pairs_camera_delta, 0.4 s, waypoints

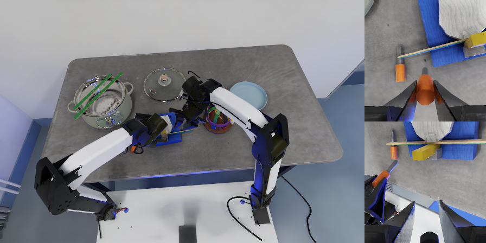R -15 27 826, -52 61 60, 85 26 46, 25. L -152 78 842, -15 14 98, 98 12 13, 18. Camera 891, -2 -50 -87

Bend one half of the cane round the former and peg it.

R: position x=-1 y=-1 z=-1 rotation rx=+0.2 ry=-0.6 rz=+0.2 grip=+1 | L: position x=-34 y=-14 z=+13 rotation rx=-15.9 ry=+7.1 rz=-5.2 grip=-18
